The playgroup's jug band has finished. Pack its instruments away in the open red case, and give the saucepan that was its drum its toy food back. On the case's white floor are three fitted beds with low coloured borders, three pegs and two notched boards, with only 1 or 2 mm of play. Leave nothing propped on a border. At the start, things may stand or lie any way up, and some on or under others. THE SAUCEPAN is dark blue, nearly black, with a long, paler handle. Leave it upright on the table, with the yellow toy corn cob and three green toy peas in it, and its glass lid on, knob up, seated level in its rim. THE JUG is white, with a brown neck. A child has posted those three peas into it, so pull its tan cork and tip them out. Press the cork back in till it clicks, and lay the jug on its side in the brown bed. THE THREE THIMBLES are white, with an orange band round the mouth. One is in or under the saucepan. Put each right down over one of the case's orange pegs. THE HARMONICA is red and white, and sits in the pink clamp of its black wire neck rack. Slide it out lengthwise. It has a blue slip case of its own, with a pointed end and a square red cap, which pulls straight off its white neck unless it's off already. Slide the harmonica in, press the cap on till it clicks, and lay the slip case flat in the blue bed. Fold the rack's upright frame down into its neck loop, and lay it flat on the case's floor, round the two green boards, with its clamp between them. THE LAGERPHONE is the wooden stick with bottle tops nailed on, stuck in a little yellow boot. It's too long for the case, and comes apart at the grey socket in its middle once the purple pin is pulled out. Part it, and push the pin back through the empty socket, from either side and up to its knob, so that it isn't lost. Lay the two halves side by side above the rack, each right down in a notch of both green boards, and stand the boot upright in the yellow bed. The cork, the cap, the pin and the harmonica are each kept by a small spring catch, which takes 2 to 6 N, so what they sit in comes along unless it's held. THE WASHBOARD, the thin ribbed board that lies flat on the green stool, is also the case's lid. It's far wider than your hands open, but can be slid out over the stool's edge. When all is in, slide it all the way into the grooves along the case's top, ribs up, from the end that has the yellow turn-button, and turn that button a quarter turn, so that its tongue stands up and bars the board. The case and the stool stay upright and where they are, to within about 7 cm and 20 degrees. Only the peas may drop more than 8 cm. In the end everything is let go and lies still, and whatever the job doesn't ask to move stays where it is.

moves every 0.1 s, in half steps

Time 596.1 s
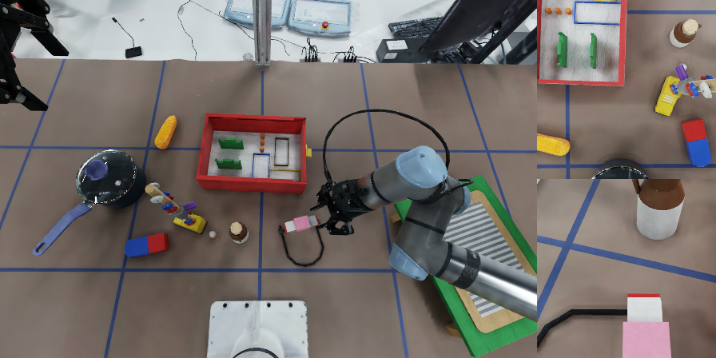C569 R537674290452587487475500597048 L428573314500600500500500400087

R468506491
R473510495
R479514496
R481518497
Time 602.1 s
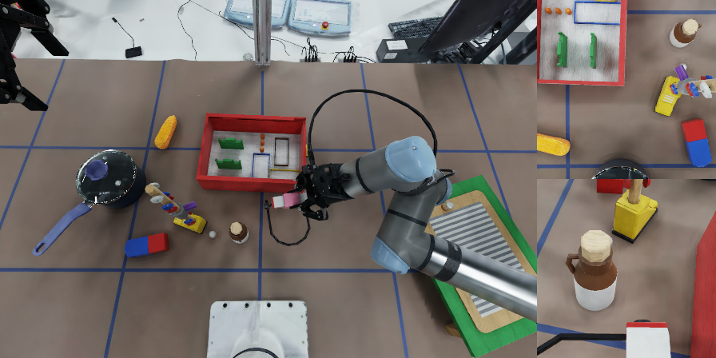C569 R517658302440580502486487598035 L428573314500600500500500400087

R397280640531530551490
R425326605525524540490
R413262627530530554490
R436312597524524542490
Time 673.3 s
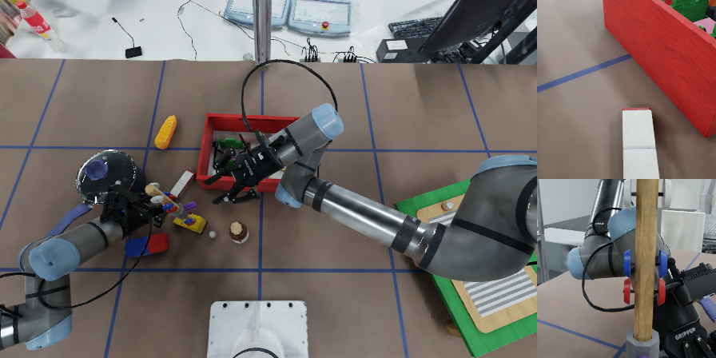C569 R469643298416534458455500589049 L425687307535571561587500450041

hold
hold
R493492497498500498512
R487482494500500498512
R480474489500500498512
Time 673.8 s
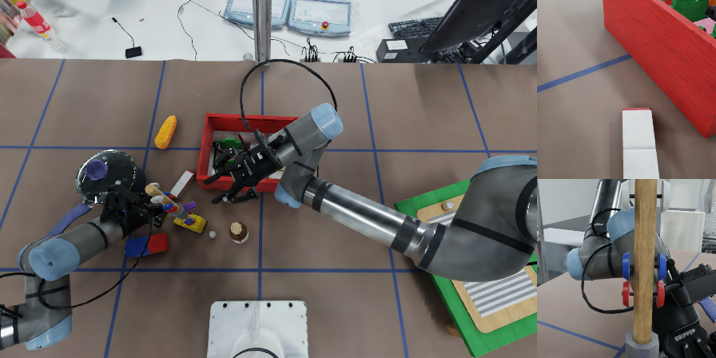C569 R468643298416534458456500590049 L425687307535571561587500450041

R475468486500500500512
R475470486500500500505
R473470486
R473468486
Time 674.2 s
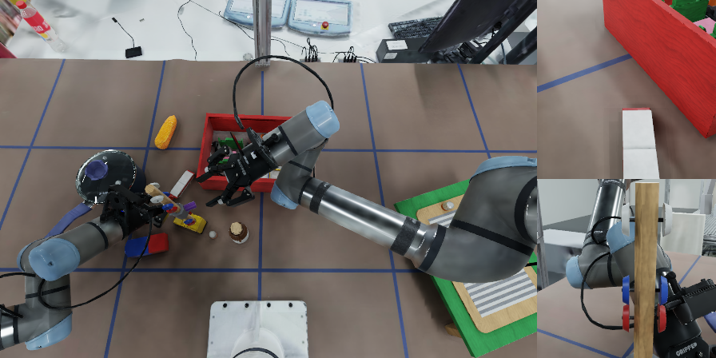C569 R465639297416534458456500590061 L425687307535571561587500450041

R471466485
R469464485
R471466485
R471468485
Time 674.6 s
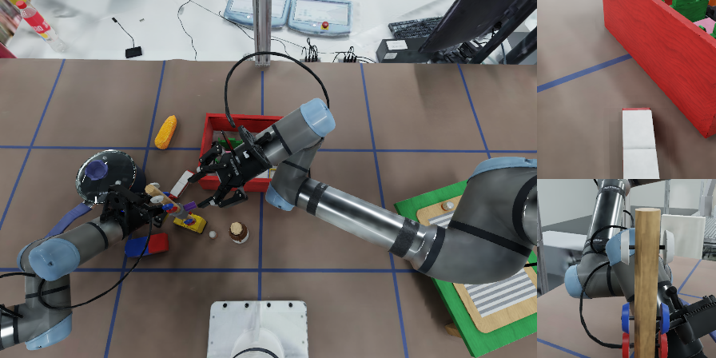C569 R461635295416534458456500590061 L425687307535571561587500450041

R469470485
R467470484
R467470484
R469478483500502500500
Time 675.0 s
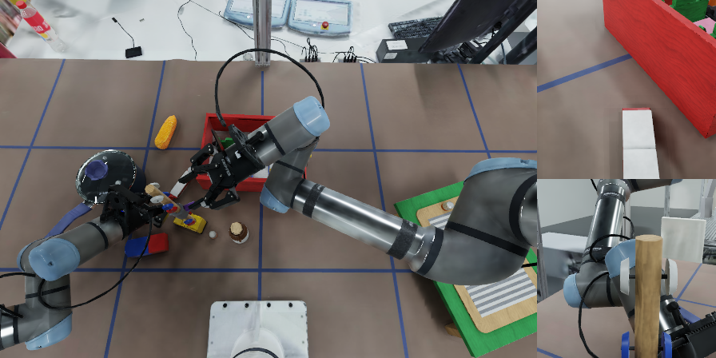C569 R458632293416534458456500590061 L425687307535571561587500450041

R471486485
R473494486
R476500488
R478502490
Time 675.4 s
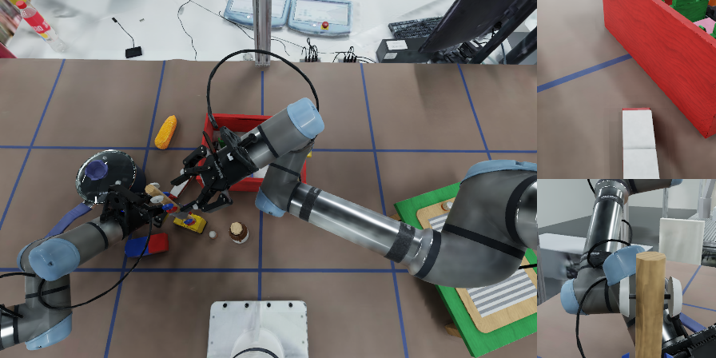C569 R455630292416535459456501590061 L425687307535571561587500450041

R480502491
R484504493
R487504494
R489504494
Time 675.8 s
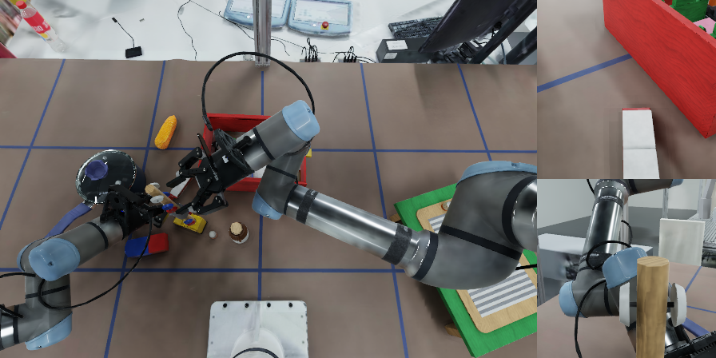C569 R452630290416534459456500590061 L425687307535571561587500450041

R489506496
R489506496
R489506496
R491504495
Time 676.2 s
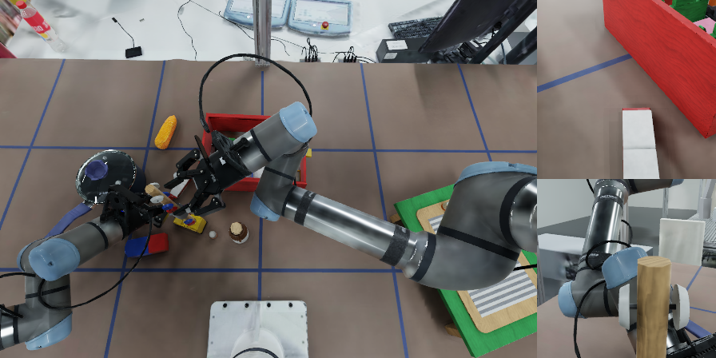C569 R451631290416534459456500590061 L425687307535571561587500450041

R491504497
R493504497
R493504497
R493504497
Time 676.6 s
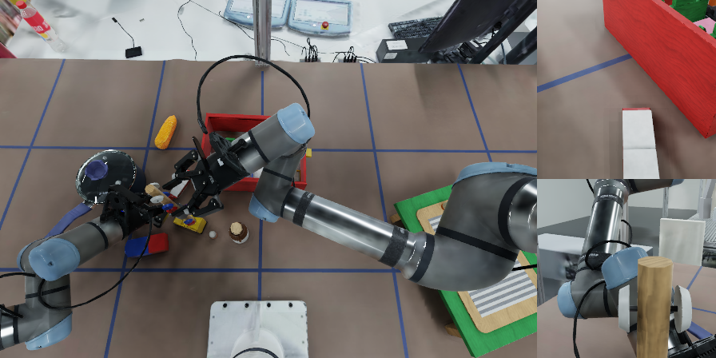C569 R450631289416534459456500590061 L425687307535571561587500450041

R493504497
R493504497
R493504497
R493504497
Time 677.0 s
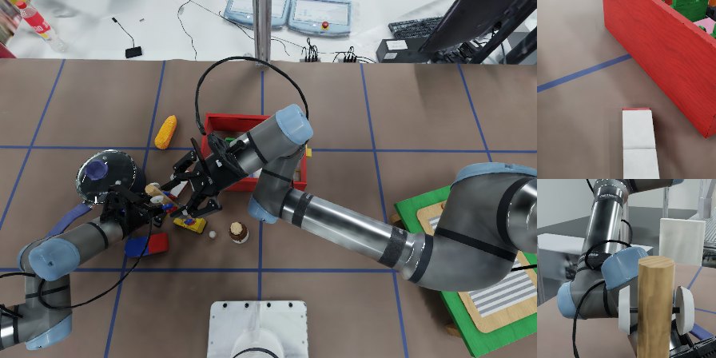C569 R449631289416534459456500590061 L425687307535571561587500450041

R491504497
R493504497
R496504499
R496504499
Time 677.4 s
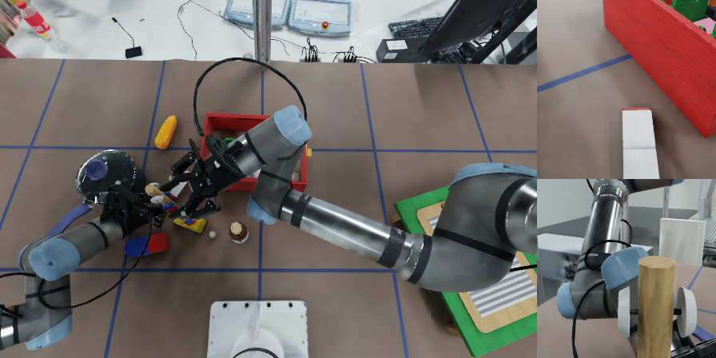C569 R448632288416534459456500590061 L425687307535571561587500450041

R498502500
hold
hold
R500502500500500500460
R500500500500500500460
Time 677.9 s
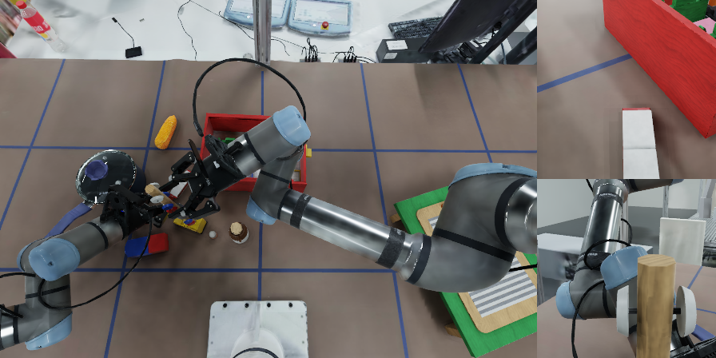C569 R448632288416534459456500590061 L425687307535571561587500450041

R500500500500500500460
hold
R500500500500500500460
R500500500500500500463
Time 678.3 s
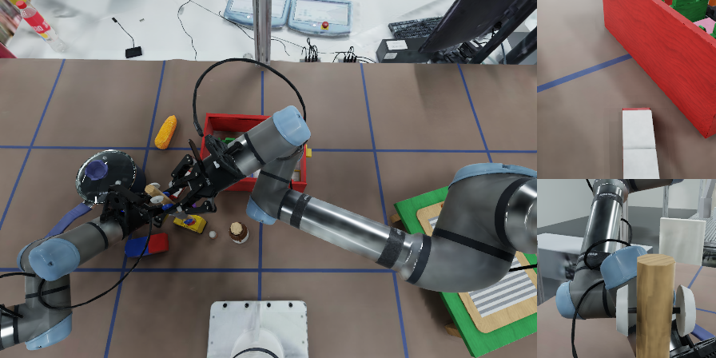C569 R448632288416534459456500590035 L425687307535571561587500450041

R500500500500500500464
R500500500500500500464
R500488500
R500476500
R500468500
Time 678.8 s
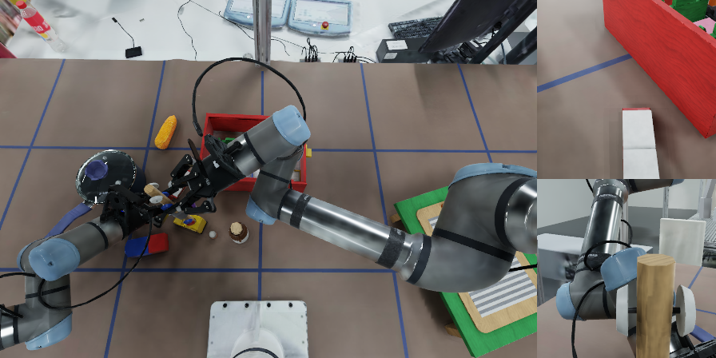C569 R448631288416534459456500590035 L425687307535571561587500450041

R502458502
R505456503
R505456505
R505456505
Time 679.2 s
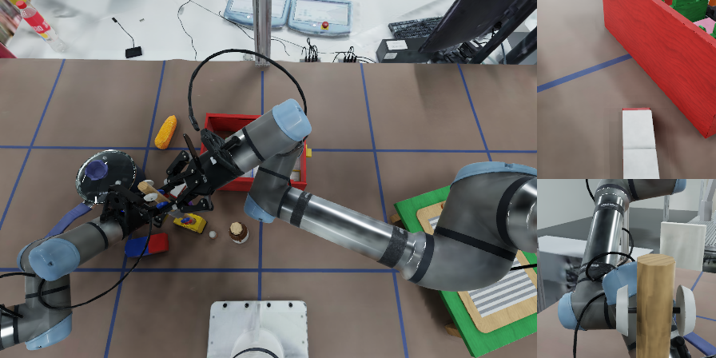C569 R448626288416534459456500590035 L425687307535571561587500450041

R505454505
R505456505
R505454503
R505454503
